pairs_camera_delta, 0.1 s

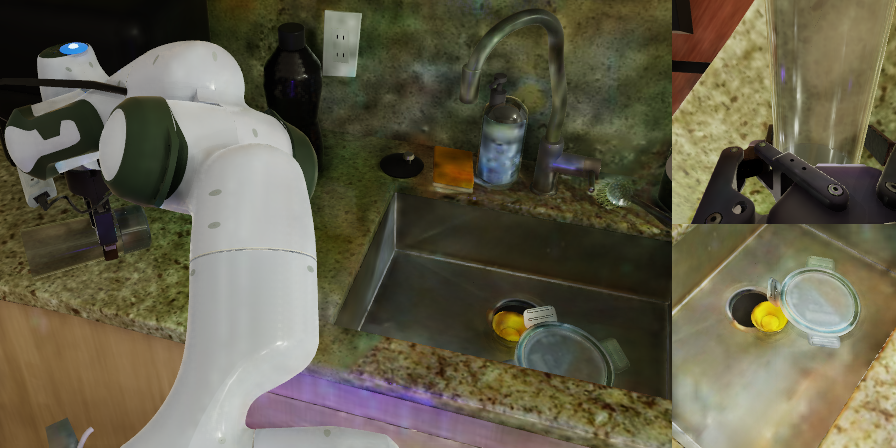R -379 31 1376, 1 80 60, -39 -55 74, 89. Camera 1032, 0 -79 -61

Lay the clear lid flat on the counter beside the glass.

position x=+0 y=+1 z=-3 rotation rx=+0.3 ry=-0.4 rz=+0.2 grip=+1
